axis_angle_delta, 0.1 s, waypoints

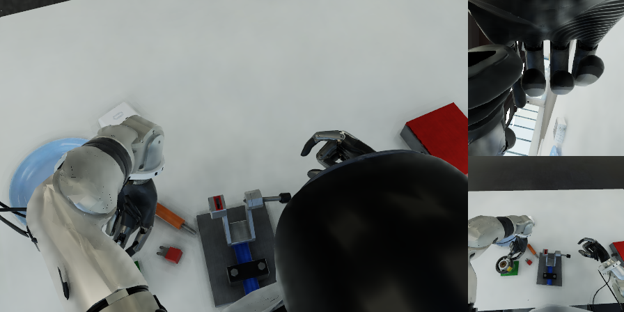R 263 -102 114, 7 100 6, -100 7 0, 25, tips -5 -71 135, -6 -110 134, 5 -76 88, 19 -80 85, 30 -85 75. L 218 189 78, -81 57 -11, 9 -6 -99, 20, tips -1 79 133, -3 112 133, 7 79 84, 22 81 85, 36 82 77. Camera -32 94 714, 48 -14 -86, -27 -96 0

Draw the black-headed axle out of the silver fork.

right position: 0.0 0.0 -0.1; rotation: 0.13 0.88 0.46 0.2; gripper: 3.0; thumb: 0.0 -0.1 0.0; index: 0.0 0.0 0.0
left position: 0.1 0.0 -1.2; rotation: 0.81 0.59 0.08 0.9; gripper: 0.0; thumb: 0.0 0.0 0.0; index: 0.0 0.0 0.0; ring: 0.0 0.0 0.0
